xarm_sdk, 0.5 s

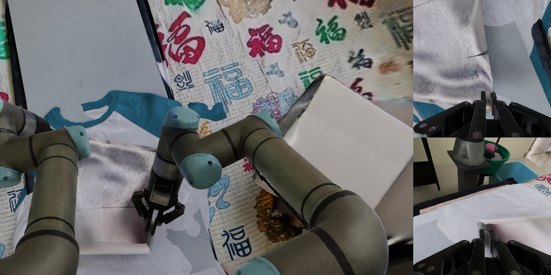R 381 90 116, -49 45 -75, 51 85 17, 10. L 675 260 101, 8 -30 -95, 46 86 -23, 11. Camera 91 35 1300, 37 -11 -92, -29 -96 0
right.set_servo_cartesian([380.9, 90.2, 115.8, 167.0, -39.6, 157.5])
right.set_gripper_position(98)
left.set_servo_cartesian([674.6, 259.7, 100.8, -166.5, 11.8, 154.4])
left.set_gripper_position(104)

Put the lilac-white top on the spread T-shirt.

right.set_servo_cartesian([380.6, 93.5, 110.6, 167.3, -39.9, 157.4])
right.set_gripper_position(0)
left.set_servo_cartesian([675.1, 264.5, 94.5, -166.6, 11.8, 154.4])
left.set_gripper_position(0)
